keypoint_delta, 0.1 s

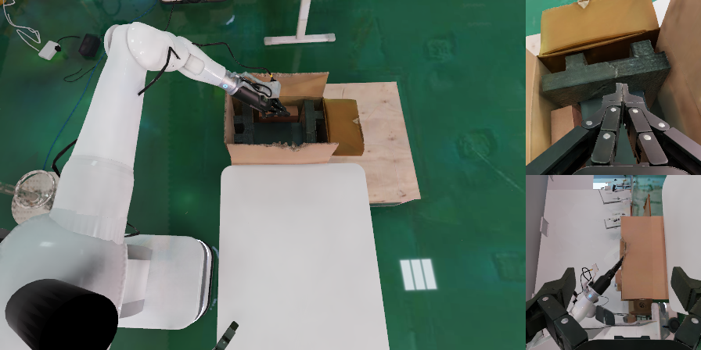R -77 897 -149, 60 0 80, 0 100 0, 94. L 87 940 543, 76 65 -8, -17 7 -98, 0. Camera 1122, 0 95 31, 100 0 0

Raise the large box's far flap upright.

R500500500500495500500504500 L561502461481522505482521504
